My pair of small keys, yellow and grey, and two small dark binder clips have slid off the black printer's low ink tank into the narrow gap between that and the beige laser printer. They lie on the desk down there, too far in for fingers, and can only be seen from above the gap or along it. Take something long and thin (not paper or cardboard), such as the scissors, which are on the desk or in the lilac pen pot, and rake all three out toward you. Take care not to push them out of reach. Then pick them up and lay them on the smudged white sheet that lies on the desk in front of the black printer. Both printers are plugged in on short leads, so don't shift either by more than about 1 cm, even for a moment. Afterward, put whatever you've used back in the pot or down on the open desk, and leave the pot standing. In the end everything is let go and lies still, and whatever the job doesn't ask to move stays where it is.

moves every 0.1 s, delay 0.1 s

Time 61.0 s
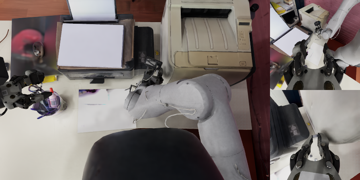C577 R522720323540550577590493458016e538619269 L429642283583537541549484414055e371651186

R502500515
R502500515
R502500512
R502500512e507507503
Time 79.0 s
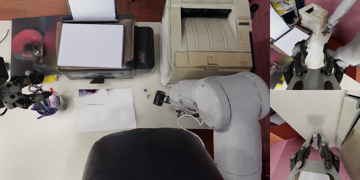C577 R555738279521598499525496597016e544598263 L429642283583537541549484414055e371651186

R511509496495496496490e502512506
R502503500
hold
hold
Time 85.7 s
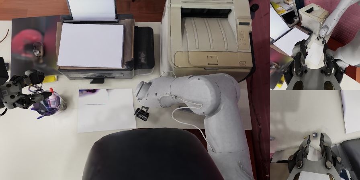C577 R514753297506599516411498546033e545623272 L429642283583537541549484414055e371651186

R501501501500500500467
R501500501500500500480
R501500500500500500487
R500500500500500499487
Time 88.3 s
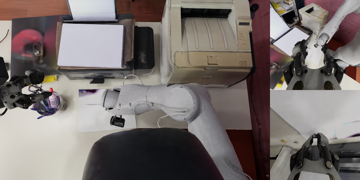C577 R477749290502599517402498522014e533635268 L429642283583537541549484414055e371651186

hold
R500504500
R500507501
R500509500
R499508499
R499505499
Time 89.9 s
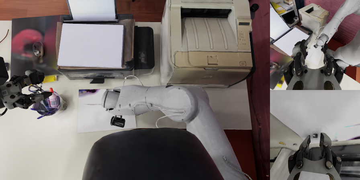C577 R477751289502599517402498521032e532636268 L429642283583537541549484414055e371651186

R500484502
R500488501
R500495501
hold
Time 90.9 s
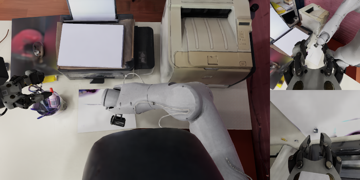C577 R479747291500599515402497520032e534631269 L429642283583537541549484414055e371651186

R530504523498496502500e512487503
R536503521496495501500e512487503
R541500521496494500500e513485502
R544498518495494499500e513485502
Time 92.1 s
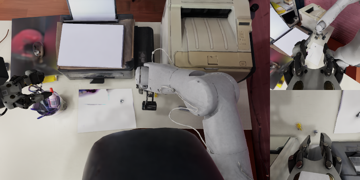C577 R509747304499600500400499502032e543621271 L429642283583537541549484414055e371651186

hold
R500505502500496500500
R499510502500493500500
R500513501500493500500
R500510500499494500500
R500509500
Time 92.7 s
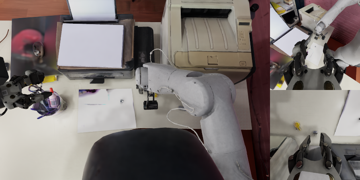C577 R509751305498600500400498493032e543624271 L429642283583537541549484414055e371651186

R500510500e506512502
R500510499e508512502
R499507498
R499503499500501501467
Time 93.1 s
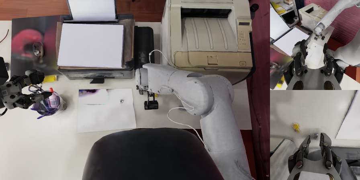C577 R509754305499600500400499492032e544627272 L429642283583537541549484414055e371651186

R500501500500500500467
R500501499500500500481
R499501499500500500487
R499500500500500500487
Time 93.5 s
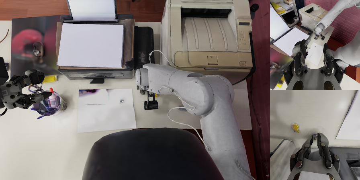C577 R509754305498600500400498492014e544627272 L429642283583537541549484414055e371651186

R500500499500500500487
R500494499
R500488500
R500484502
R500484502
R500486501
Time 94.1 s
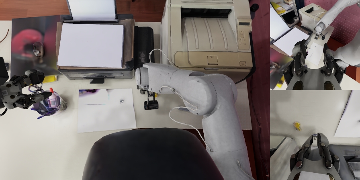C577 R509750305498600500400498492014e544624272 L429642283583537541549484414055e371651186

R500492501
R501497500e506500501
Re506501501
hold
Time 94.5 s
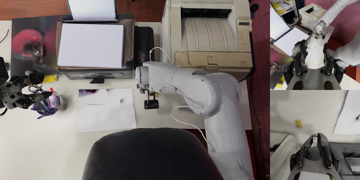C577 R509747305498600500400498492014e546622272 L429642283583537541549484414055e371651186

hold
hold
R490502493500498500490e497503500
R466508473499492499490e489512499
R439511450498485499490e479521498
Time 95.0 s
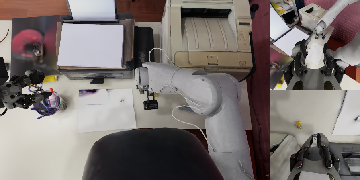C577 R506748303500600500401500490014e545623272 L429642283583537541549484414055e371651186

R422509435498482501490e473526496
R426502438499484503490e475524495
R448499455499490503490e483517495
R476499479500496502490e492508498
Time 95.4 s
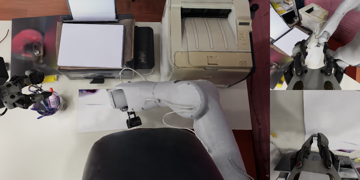C577 R481750281499600499405499469014e537631270 L429642283583537541549484414055e371651186

R494500495
hold
hold
hold
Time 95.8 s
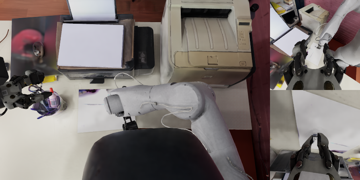C577 R477750277498600500406498467014e535633269 L429642283583537541549484414055e371651186

hold
R500503501
R500507501
R500509501
R500509500
R499506500
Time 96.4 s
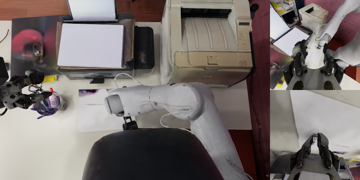C577 R477753277498600499406498467014e535635269 L429642283583537541549484414055e371651186

R499502500500499500520
R499500500500499500520
R500500500500500500516
hold
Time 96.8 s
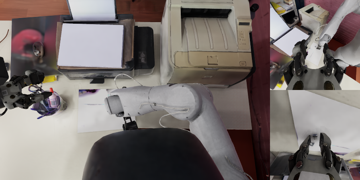C577 R477753277498600499406498467031e534635269 L429642283583537541549484414055e371651186

hold
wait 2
R500494500
R500488500
R500485501
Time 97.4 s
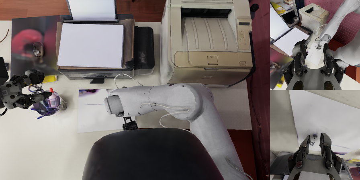C577 R477752277498600499406498467033e535635269 L429642283583537541549484414055e371651186

R500485501
R500489500
R500494500
R500498499
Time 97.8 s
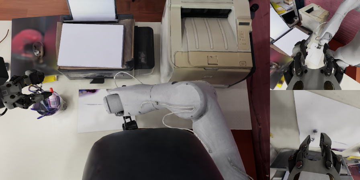C577 R477747278498600500406498467033e536631270 L429642283583537541549484414055e371651186

hold
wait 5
R510502506501501500500e504496501
R536505519504504500500e516487504
R569507534508508500500e531476506
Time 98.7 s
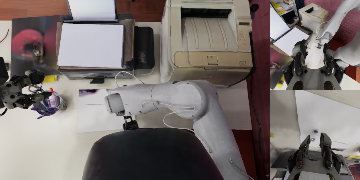C577 R480747279497600500405497468033e538629270 L429642283583537541549484414055e371651186

R593504540509513500500e541468504
R601498536509518500500e544466501
R591493526509519500500e540470497
R561493513506513500500e527480497
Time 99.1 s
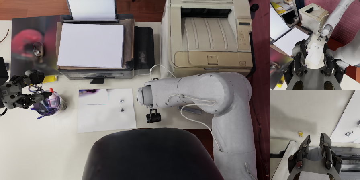C577 R513748294496599513401498487033e551618272 L429642283583537541549484414055e371651186

R527496504502506500500e512491498
R506499502
hold
hold
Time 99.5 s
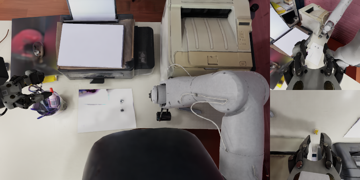C577 R524747296497599517400498496033e557614271 L429642283583537541549484414055e371651186

hold
R499505502
R499510502500502500500
R499513501
R499512501500502499500
R500508501
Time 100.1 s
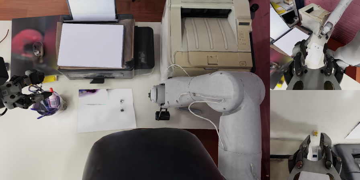C577 R524750297498599517400498498033e557617272 L429642283583537541549484414055e371651186

R499507500
R499508500
R500507500
R500504500500500500467
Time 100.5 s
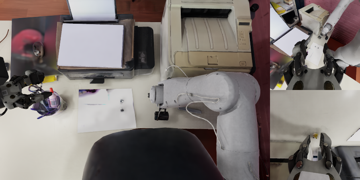C577 R524753297498599517400499499033e556620272 L429642283583537541549484414055e371651186

R500501500500500500467
R500501500500500500480
R500500500500500500484
R500500500500499500484
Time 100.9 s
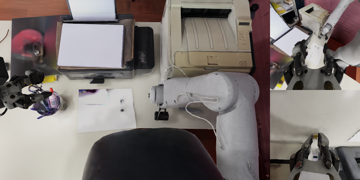C577 R524754297498599517400499499017e556621273 L429642283583537541549484414055e371651186

R500500500500499500484
R500494500
R500488500
R500485500
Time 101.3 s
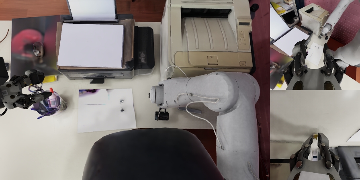C577 R524753297498599517400499499017e556620272 L429642283583537541549484414055e371651186

R500484500
R500486500
R499492501
R499497500
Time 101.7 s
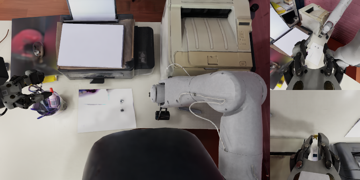C577 R524747297498598517400499499017e557615272 L429642283583537541549484414056e371651186

hold
hold
R495500500500499500490e499502500
R482503500499494501490e495507502
R464506499498487501490e489514503
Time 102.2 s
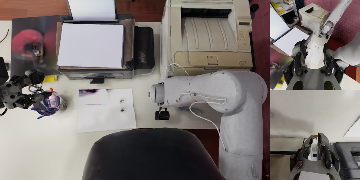C577 R522747297498599517400498497017e556616272 L429642283583537541549484414056e371651186

R449508497498483501490e482521503
R437509494499481501490e478527503
R431508492499480501490e475531501
R427506490499482502490e473533499
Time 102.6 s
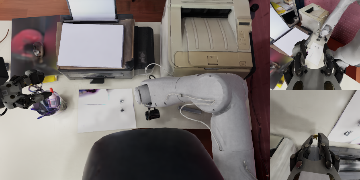C577 R502750296494599514404498472017e549624272 L429642283583537541549484414056e371651186

R430503491501485501490e473533497
R435500490501488501490e474531494
R443498490500492501490e477528493
R455497492501495501490e481524493
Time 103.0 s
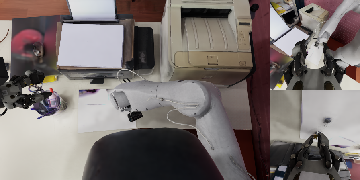C577 R476750292491599514412499453017e540636271 L429642283583537541549484414056e371651186

R467498494501497501490e486518494
R480499495e491511496
R491500498e496504498
R497500499
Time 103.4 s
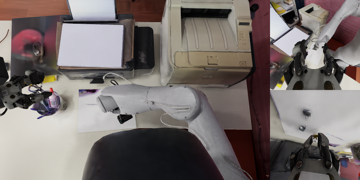C577 R464749290490598514414499449017e534642268 L429642283583537541549484414056e371651186

hold
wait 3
R500506500
R500512500
R501512500
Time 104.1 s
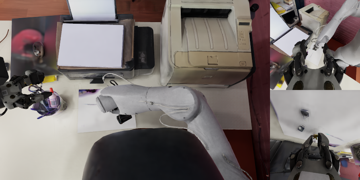C577 R464752289490599514414499450017e534644268 L429642283583537541549484414056e371651186

R500506500500500500517
R500501501500500500517
R500500500500499500514
hold
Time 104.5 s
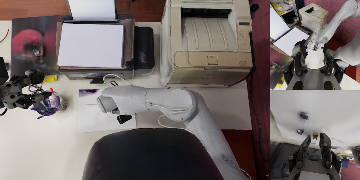C577 R464753289490599514414498450031e533645267 L429642283583537541549484414056e371651186

hold
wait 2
R500494500
R500488500
R500485501
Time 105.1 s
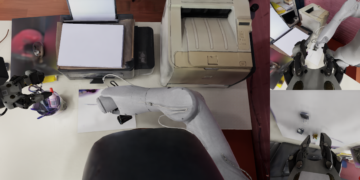C577 R464751289490599514414499449032e533643268 L429642283583537541549484414056e371651186

R500484501
R500484501
R500485501
R500485501
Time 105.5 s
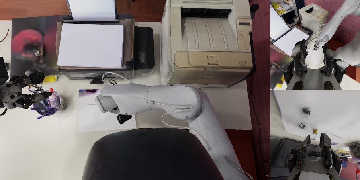C577 R464745289490599514414499449032e535639269 L429642283583537541549484414056e371651186

R500485501
R500484501
R500484501
R500484501
